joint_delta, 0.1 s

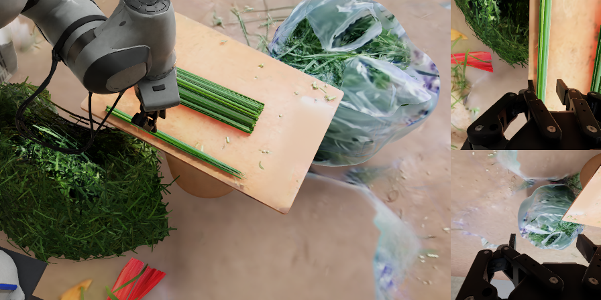R joints -3 -62 -6 -160 -2 126 -7, 353 -432 395, 48 0 -88, -3 100 -2, 87. L joints 16 10 -40 -144 12 150 67, 418 183 76, -1 -1 -100, 99 -17 -1, 37. Camera 1 -11 854, 46 3 -89, 29 -95 11

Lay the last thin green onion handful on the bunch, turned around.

L462556543512583531431501
